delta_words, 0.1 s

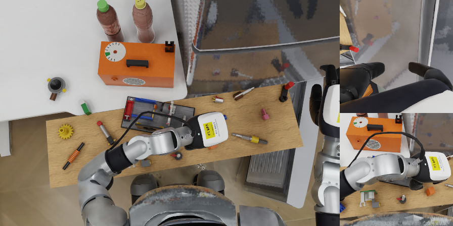R 373 611 219, 1 60 80, -3 -80 60, 41, tips -19 94 191, -20 149 198, -18 100 111, -38 101 107, -57 106 101. L 116 811 90, 13 99 -11, 94 -9 32, 40, tips 10 94 192, 12 151 198, 12 102 112, 31 108 109, 49 113 101. Camera 891, 0 98 21, 100 0 0

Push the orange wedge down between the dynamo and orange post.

R right 0 close 1t500499500i500500500m500500500l500500500 L right 18 down 10 near 12 tipnear 2 cw 4 close 1i500500500
